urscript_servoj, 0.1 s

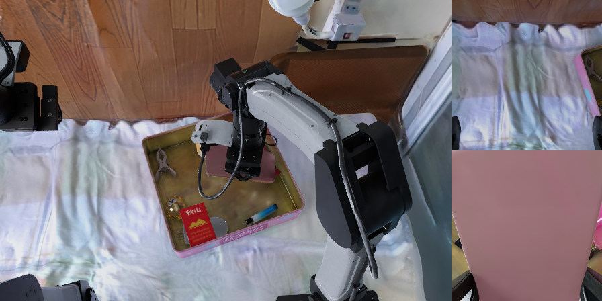R joints 26 101 80 -69 0 -51, 288 -85 121, 1 1 -100, 98 -22 0, 74. L joints 13 77 99 -84 5 12, 275 278 325, 48 2 -88, 1 -100 -2, 98. Camera -116 -23 823, 53 -3 -85, -5 -100 0
servoj([0.4562, 1.7631, 1.4017, -1.2013, -0.0079, -0.8885]) # right
rq_move(64) # right
servoj([0.2277, 1.3423, 1.7292, -1.4673, 0.0865, 0.2086]) # left
rq_move(0) # left

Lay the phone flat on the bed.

servoj([0.3422, 1.6973, 1.2924, -1.1846, -0.0082, -0.7685]) # right
rq_move(90) # right
